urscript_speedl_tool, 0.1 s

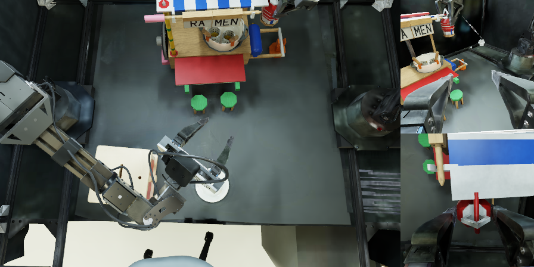R 167 524 422, -34 94 -2, -6 0 100, 47. L 33 550 132, 62 7 78, 78 0 -62, 56. Camera 818, -1 97 22, 100 1 0

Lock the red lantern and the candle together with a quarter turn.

speedl(in_tool([0.005, -0.006, 0.003, 0.02, 0.03, -0.01]), a=5) # right
rq_move(97) # right
speedl(in_tool([0.000, 0.000, 0.000, 0.00, 0.00, 0.00]), a=5) # left
rq_move(13) # left
